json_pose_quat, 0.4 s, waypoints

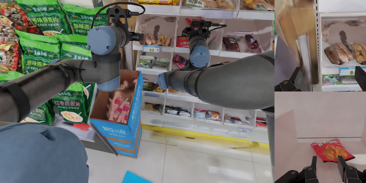R 857 -180 48, 97 -5 -23, -5 -100 0, 35. L 663 138 143, 82 -7 -57, -9 -100 0, 87. Camera 79 -2 609, 52 12 -84, 12 -99 -6
{"right": {"position": [0.857, -0.180, 0.048], "rotation": [0.015, 0.784, -0.020, 0.620], "gripper": 0.035}, "left": {"position": [0.663, 0.138, 0.143], "rotation": [0.021, 0.886, -0.037, 0.461], "gripper": 0.087}}

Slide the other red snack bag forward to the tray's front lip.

{"right": {"position": [0.872, -0.187, 0.047], "rotation": [0.021, 0.777, -0.022, 0.629]}, "left": {"rotation": [0.021, 0.886, -0.036, 0.461]}}
